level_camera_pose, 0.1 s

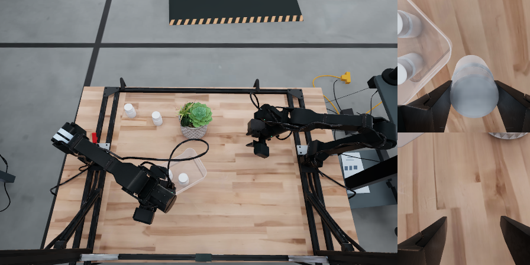R 214 930 399, -55 83 2, 11 5 99, 47. L -145 890 156, 8 100 -2, -25 0 -97, 36. Camera 1046, 1 91 42, 100 -1 0
R554733350445583502511505599047 L464723289508600498475500403036

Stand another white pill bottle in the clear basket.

R556733352445584505516505599046 L465722291508600498476500403025
